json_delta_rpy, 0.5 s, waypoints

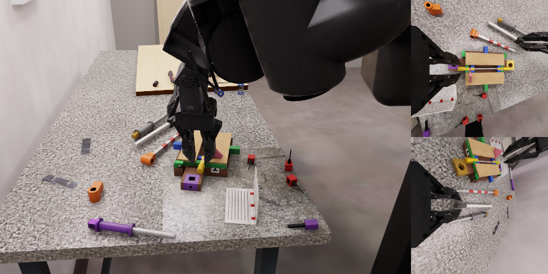R 518 -200 26, 25 66 -71, 93 -37 -1, 27. L 377 95 73, 1 -26 -96, -100 -3 0, 24. Camera 242 755 499, 16 -86 -48, -98 -18 0

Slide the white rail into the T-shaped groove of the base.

{"right": {"position": {"x": 2.6, "y": 3.2, "z": -2.0}, "grip": 0.00}, "left": {"position": {"x": 0.1, "y": 0.0, "z": 0.0}}}
